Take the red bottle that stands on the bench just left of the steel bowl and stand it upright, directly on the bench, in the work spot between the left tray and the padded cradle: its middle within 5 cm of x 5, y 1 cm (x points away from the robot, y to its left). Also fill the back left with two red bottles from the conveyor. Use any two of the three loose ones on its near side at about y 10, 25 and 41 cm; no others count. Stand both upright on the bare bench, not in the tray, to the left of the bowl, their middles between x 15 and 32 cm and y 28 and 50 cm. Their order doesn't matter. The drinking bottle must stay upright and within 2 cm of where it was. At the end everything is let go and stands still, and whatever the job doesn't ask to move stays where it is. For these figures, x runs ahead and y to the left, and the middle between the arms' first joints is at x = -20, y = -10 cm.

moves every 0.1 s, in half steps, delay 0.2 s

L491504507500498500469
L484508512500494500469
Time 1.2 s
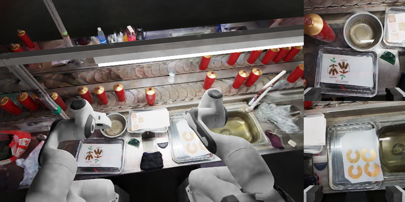C558 R567738367498600501600502505078e577654251 L415740352499600499600501508078e425653238

L462520530500488500485
L449530542500484500507
L428540560500480500500
L419546569500478500500
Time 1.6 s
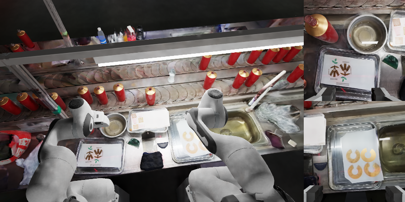C558 R567738367498600501600502505078e577654251 L406745358499600500598501518047e424650250

L410548576500476500500
L410548576500476500500
L422542567500476500500
L430538560500476500500
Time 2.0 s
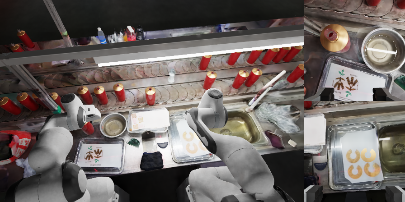C558 R567738367498600501600502505078e577654251 L390754371500600500594500534047e420647269

L448530546500480498500
L455524539500484498500
L473514525500488500500
L482508516500492500500
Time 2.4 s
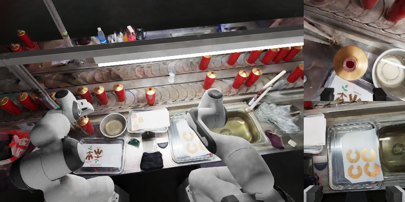C558 R567738367498600501600502505078e577654251 L377761382500600500587500549047e415649286

L495504505
L498502502
hold
hold
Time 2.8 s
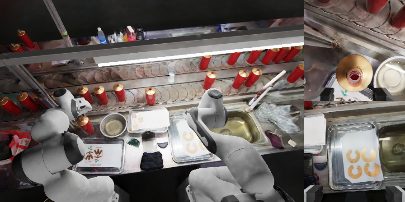C558 R567738367498600501600502505078e577654251 L376762383500600500586500551047e414650289

L500516502
L500526504
L500528504
L500520502
L500512502
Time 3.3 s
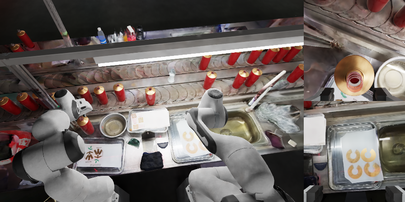C558 R567738367498600501600502505078e577654251 L375766384500600500586500551047e413651292

L500514502
L500516502
L500516502
L502512502
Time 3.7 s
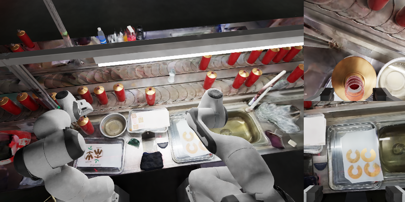C558 R567738367498600501600502505078e577654251 L375769384500600500586500551047e413651294

L502506502
hold
hold
hold
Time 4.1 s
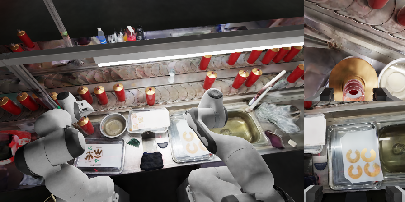C558 R567738367498600501600502505078e577654251 L375770384500600500586500551047e412652295

L500500500500498500460
L500500500500498500460
L500500500500500500470
L500500500500500500477
L500500500500500500477
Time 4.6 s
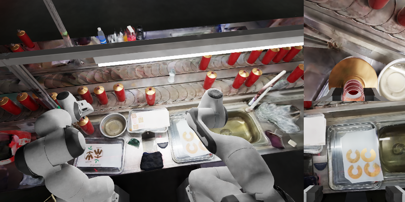C558 R567738367498600501600502505078e577654251 L375770384500600500586500551024e413652295

L500500500500500500477
L500488500
L500478500
L502446498
L504424496
L526418483
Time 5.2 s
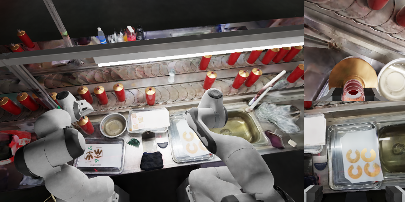C558 R567738367498600501600502505078e577654251 L376767384501600500586499551024e414651291

L543428473
L576452457
L593466447
L606486438
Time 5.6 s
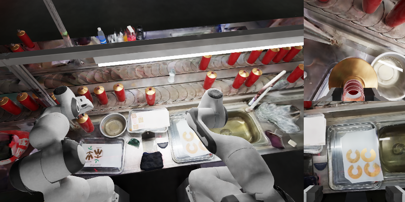C558 R567738367498600501600502505078e577654251 L387751378501600500586499551024e419648276

L606494438
L604496438
L606496438
L608494438
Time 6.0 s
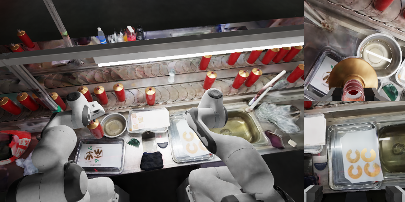C558 R567738367498600501600502505078e577654251 L407751366500600500586500551024e423648260

L608494440
L608494440
L608494438
L608496438
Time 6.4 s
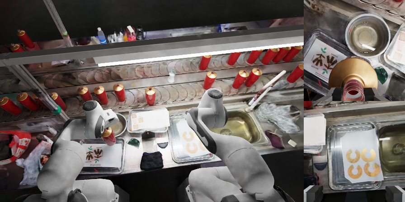C558 R567738367498600501600502505078e577654251 L433751352500600500586500551024e425652243

L608496440
L601504444
L593510447
L569530462
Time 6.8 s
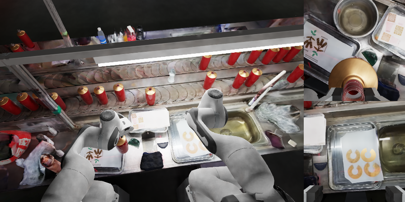C558 R567738367498600501600502505078e577654251 L456751339500600500586500551024e424655234

L549544476
L523556491
L510556499
L502536504
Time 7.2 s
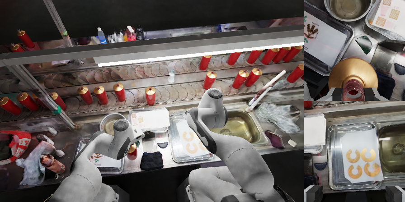C558 R567738367498600501600502505078e577654251 L464761334500600500586500551024e424654237

L502522502
L502504502
hold
L502496504
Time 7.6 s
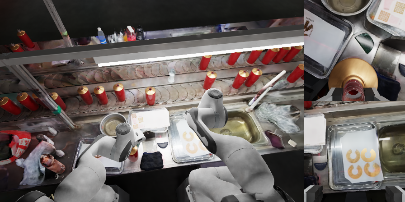C558 R567738367498600501600502505078e577654251 L464766334500600500586500551024e425652241

L502496504
hold
hold
hold
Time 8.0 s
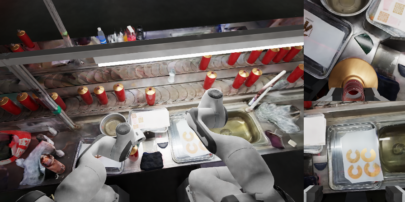C558 R567738367498600501600502505078e577654251 L465766334500600500586500551024e425652242

L500506498
L498510498
L498512498
L500510500
L502508500
L502508500
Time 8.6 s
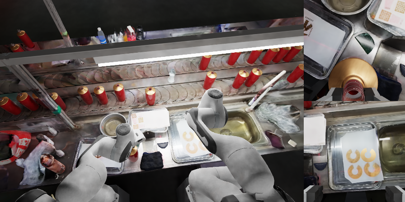C558 R567738367498600501600502505078e577654251 L464767334500600500586500551024e425651243

L500500500
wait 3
L500500500500500500524
L500498500500500500524
L500486500500500500523
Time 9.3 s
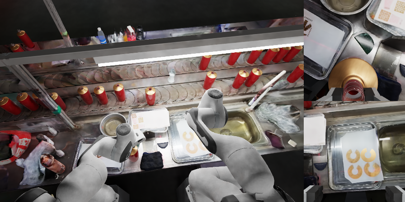C558 R567738367498600501600502505078e577654251 L465767334500600500586500551024e425652242

L498478498
L493456507
L488444517
L466450548
